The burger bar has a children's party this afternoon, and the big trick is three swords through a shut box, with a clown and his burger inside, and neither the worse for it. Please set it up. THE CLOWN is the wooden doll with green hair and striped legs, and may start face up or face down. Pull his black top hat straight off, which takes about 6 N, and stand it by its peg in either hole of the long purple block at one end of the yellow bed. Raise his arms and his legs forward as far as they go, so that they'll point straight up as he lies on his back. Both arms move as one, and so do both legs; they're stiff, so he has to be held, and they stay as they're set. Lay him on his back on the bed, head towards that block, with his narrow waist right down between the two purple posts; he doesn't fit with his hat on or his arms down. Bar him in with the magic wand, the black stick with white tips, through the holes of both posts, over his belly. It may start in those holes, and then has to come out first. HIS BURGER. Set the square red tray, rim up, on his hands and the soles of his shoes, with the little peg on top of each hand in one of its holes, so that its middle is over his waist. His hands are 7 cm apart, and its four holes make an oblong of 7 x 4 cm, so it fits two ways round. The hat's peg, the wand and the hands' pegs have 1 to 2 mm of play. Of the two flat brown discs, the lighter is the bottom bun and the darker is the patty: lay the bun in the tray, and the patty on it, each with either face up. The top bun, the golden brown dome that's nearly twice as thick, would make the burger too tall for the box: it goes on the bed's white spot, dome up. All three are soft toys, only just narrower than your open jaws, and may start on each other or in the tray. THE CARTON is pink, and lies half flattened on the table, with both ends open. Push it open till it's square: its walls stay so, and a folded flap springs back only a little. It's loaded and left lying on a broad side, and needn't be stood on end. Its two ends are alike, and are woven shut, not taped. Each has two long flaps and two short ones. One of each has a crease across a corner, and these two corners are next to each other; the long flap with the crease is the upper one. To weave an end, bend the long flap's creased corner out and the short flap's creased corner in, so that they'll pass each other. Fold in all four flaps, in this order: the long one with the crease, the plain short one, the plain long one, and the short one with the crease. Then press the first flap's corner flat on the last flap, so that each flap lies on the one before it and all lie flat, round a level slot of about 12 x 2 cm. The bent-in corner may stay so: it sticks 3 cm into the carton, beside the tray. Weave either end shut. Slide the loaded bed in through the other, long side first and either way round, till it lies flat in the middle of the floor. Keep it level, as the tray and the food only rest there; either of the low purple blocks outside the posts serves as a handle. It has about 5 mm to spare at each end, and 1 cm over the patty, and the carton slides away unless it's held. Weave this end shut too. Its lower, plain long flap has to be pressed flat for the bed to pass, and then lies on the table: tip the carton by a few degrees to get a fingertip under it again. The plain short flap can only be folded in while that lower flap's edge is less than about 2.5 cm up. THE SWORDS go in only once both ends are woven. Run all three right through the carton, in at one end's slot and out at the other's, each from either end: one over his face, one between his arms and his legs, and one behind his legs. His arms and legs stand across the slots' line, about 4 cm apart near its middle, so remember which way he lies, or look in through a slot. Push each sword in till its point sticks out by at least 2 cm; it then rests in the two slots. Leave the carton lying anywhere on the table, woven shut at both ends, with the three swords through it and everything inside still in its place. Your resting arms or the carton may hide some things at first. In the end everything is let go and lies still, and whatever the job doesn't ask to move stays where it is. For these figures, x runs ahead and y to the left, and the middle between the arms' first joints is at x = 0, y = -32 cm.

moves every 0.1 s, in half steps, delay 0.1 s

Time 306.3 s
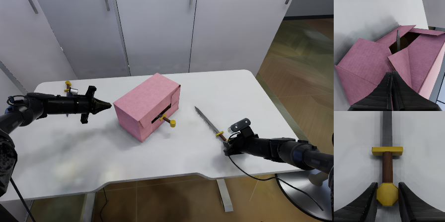C549 R558650337471579555588500547022 L443623363566556550540417539000

hold
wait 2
R498500500500500500521
R498500500500500500521
R498500500500500500517
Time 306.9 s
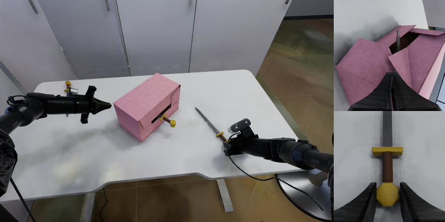C549 R558650337471579554588500547032 L443623363566556550540417539000

hold
hold
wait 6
R507484489 L480494502500500500534
R514468477 L459486505500500502534
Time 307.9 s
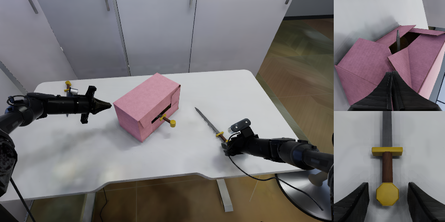C549 R558650337471579555589500546041 L443623363567555550540417539009

R508450475 L437502511499502516524
R500440476500492500500 L420528517495504530505
R470430503502484502500 L408560524492504547500
R447420530504478502500 L399578530491504557500
